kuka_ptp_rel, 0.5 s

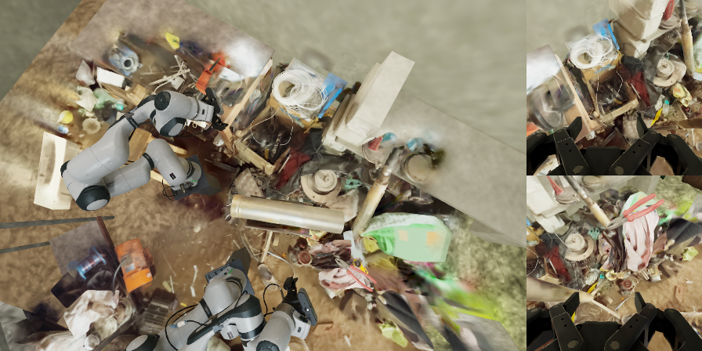R joints -1 -65 -9 -163 -7 126 -5, 346 -422 391, 48 -1 -88, -1 -100 1, 89. L joints 10 -64 7 -163 -1 127 13, 342 446 397, 49 0 -87, 2 -100 1, 89. Camera 346 -29 1394, 6 13 -99, 91 -41 0

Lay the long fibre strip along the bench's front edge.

L: PTP_REL {A1 3.70, A2 1.17, A3 6.55, A4 0.04, A5 3.82, A6 -1.54, A7 6.53}
